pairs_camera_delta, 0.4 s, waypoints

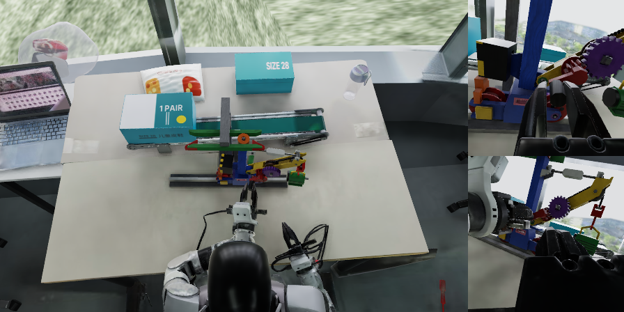R 144 199 945, -39 -91 14, 90 -41 -12, 0. L 50 91 992, 13 -91 38, 97 2 -26, 15. Camera 1063, -2 -45 -90

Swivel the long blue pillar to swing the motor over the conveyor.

R: position x=+0 y=+0 z=+0 | L: position x=+0 y=+0 z=+0 rotation rx=+0.2 ry=+0.1 rz=-0.4 grip=+23
